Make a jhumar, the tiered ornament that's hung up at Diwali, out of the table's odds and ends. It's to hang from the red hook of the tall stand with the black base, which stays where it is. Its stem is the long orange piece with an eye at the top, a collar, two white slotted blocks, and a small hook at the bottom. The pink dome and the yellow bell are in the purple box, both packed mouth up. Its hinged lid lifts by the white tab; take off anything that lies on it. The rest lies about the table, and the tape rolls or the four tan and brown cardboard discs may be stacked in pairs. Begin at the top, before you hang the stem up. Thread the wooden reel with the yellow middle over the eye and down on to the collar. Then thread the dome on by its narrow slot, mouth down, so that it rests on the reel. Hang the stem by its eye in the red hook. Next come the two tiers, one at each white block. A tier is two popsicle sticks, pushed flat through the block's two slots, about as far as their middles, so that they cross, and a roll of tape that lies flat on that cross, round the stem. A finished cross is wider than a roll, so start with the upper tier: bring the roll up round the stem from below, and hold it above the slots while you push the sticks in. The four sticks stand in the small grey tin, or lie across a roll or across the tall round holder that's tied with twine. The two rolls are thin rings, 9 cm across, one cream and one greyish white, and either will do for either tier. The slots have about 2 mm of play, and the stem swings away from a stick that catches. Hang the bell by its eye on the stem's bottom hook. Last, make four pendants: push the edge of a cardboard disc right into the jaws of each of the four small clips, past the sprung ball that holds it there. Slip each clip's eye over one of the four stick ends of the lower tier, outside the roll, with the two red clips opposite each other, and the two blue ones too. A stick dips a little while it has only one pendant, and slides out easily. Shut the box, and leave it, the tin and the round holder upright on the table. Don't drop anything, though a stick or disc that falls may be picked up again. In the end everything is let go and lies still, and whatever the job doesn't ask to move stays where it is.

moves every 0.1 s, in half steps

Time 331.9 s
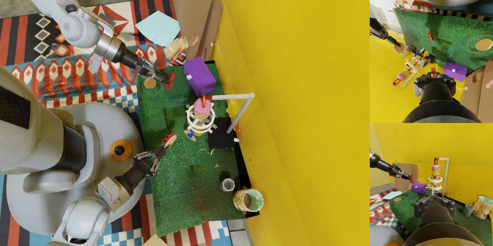C569 R488664297562534571575499434002e420604163 L487658348580557479486552584020e368596431

L492468401527546462490e505532495
L491470397524548464490e511540494
L493470393522546465490
L499472394524544464490
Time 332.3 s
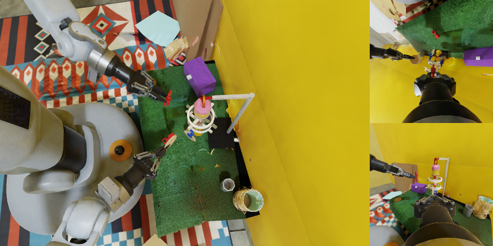C569 R488664297562534571575499434002e420604163 L486651326583539459530532590020e372603430

L498480388524542465490
L502486391522538467490
L504486389519538469490
L506486392521538469490
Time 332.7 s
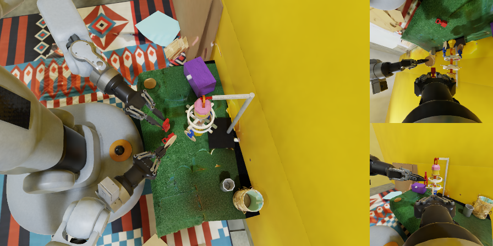C569 R488664297562534571575499434002e420604163 L485647303576527441560505580020e383615426

L516494430513522482490e545552473
L524504465503506496490e528544476
L520502491
L509498497
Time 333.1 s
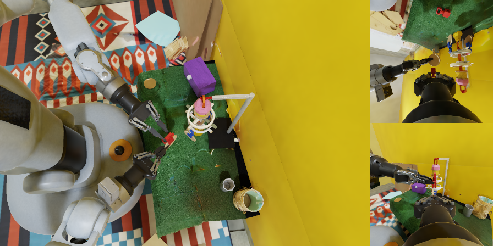C569 R488664297562534571575499434002e420604163 L488648295573526437566500576020e389622422

hold
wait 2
L501500508498500498490
L499502516497500495490
L500512514
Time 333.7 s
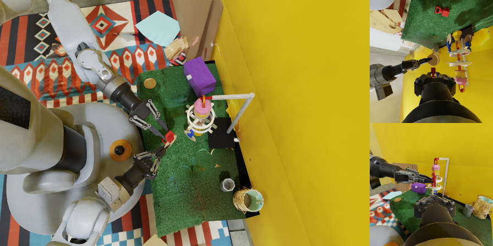C569 R488664297562534571575499434002e420604163 L488647297573524436566499576020e387621423

L499518506
L500518500
L500516500
L500518498
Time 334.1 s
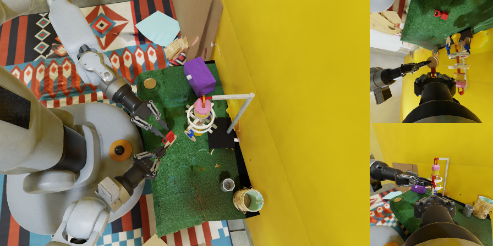C569 R488664297562534571575499434002e420604163 L489651298574524437565499576020e386622423

L500520498
L500520498
L500520500
R498496502 L498520500
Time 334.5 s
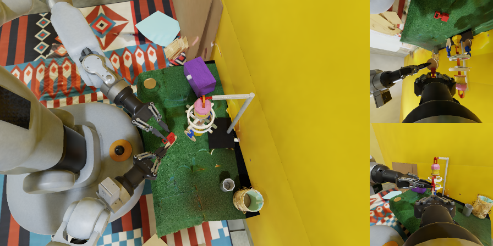C569 R488664297562534570575499434002e420603163 L489654297574523437565499576020e387623422

L498514500
L498512500
L498504502
L496496501
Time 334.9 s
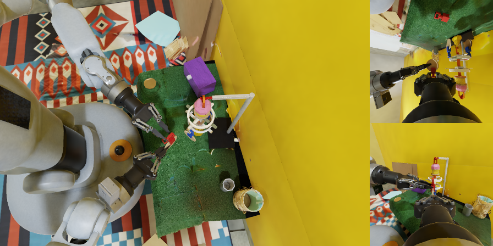C569 R488664297562534570575499434002e419603163 L489654297574523437565499576020e386623422

L496496501
hold
hold
hold
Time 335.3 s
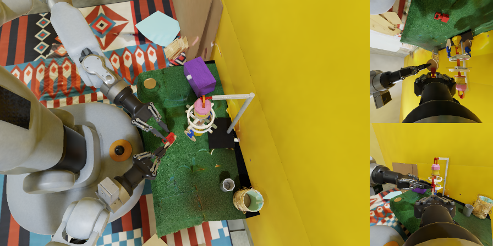C569 R487664297562534571575499434002e419603163 L489654297574524437565499576020e386622422

L500500500500502502521
L500500500500502502521
L500500502500500500517
R502504498 L502500502500500500507
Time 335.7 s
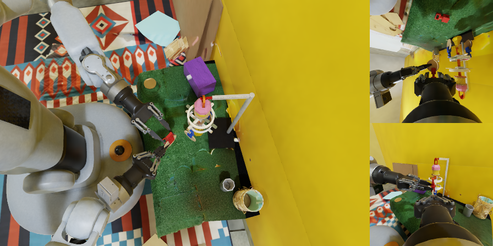C569 R487663297562534571575499434002e419603163 L488654297573524436566500575037e386622422

hold
hold
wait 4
L488496512
L474490522
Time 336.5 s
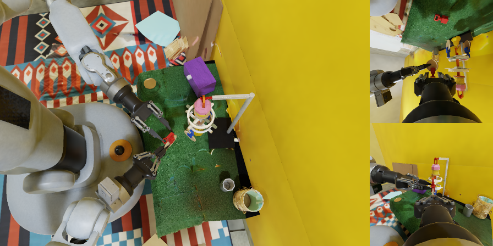C569 R487664297562534571575499434002e419603163 L487654299573524436566500575038e385620423

L465488525
L464488522
L480494513
L492498501
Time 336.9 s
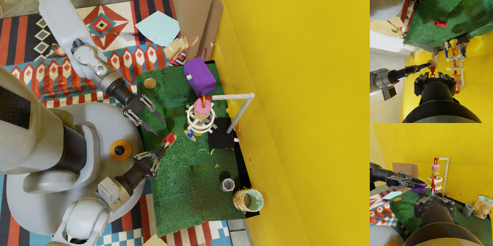C569 R487664297562534571575499434002e419603163 L482652304573525436566500575038e379615426

L497498495
L497498495
L498498498
hold
R512514488503496505499 L493510517496496512534
R523530473507490509499 L487522538494492525534
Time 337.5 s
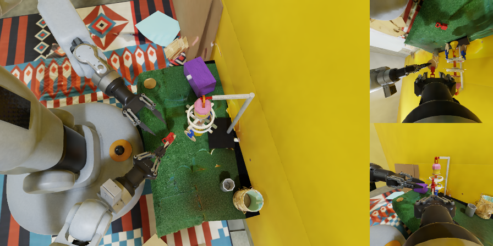C569 R487665297558534574578503437002e420603163 L481654306572528437564506576056e377612427

R552558454506484513499 L482540570493488543524
R569578451507478517499 L477548589488484557509
R593582463506478511499 L479548602494480558500
R600578484503476505499 L479548600501478557500
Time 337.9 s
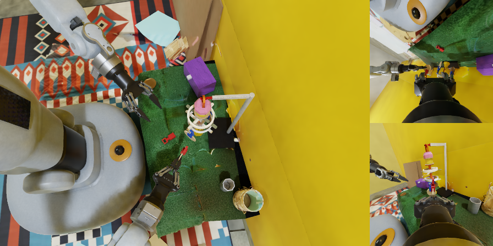C569 R498680292539535585587516454002e424607166 L475665323562553443545536582070e369600430

R608560506501476496499 L479546600505474556500
R621544514498478489499e562582565 L483548603511472555500
R620524532495478483499e567576574 L483548601515468553500
R621512542493482481499 L485544601518466552500
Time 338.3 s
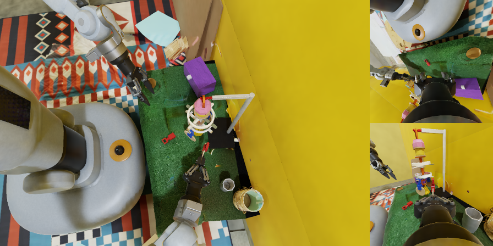C569 R519689297525535591595508471002e436621178 L468677344544581461508540591070e369596431

R589502549495488483499 L483544592518462548500
R562496551496492487499 L488544593519458544500e537540494
R518500536497494493499 L483544588517456543500e540544492
R494498523 L485546589517450541500
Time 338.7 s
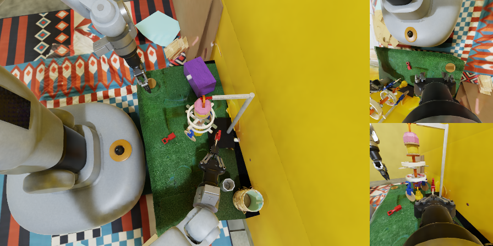C569 R528688306522535591597500476002e445626188 L463686363521596484466523591070e376603430

R491504507 L485546587518446536500
R493502503 L484546584517444533500
R498504498 L483538566512456526500
R498504498 L490528549509468518500
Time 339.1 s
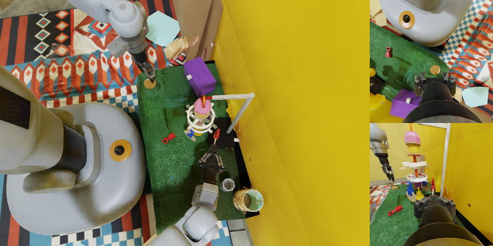C569 R527688307522535591597500477002e445626188 L460694378503600499434503575070e382608428

R498504498 L494514525505484509500
R498504498 L499504508e508490501
Le506488503
hold
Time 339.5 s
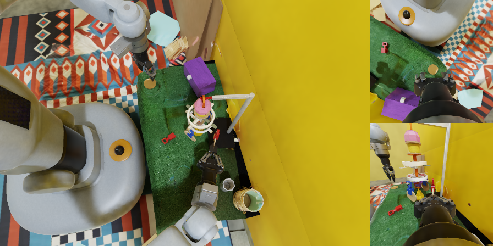C569 R527689307522535591597500476002e445626188 L460695380501600500431501572070e384607428

hold
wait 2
R493500503
R487502506500502498499
R484504510
